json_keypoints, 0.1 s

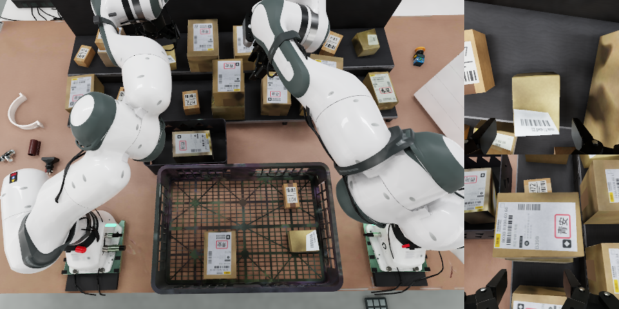R 493 -34 274, -1 36 -93, 100 2 -1, 71. L 654 294 192, 0 -3 -100, 15 -99 3, 89. Camera -90 32 1040, 34 0 -94, -1 -100 -1
{"right": {"points": [494.5, -77.0, 385.6, 447.6, -34.5, 274.0, 538.3, -32.7, 273.5]}, "left": {"points": [654.1, 297.6, 312.4, 662.0, 240.0, 194.1, 645.3, 347.7, 190.8]}}

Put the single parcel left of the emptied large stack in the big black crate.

{"right": {"points": [500.0, -73.2, 385.1, 452.6, -33.9, 272.4, 544.0, -30.9, 272.1]}, "left": {"points": [660.1, 296.9, 309.5, 668.2, 242.5, 189.7, 651.5, 350.4, 189.3]}}
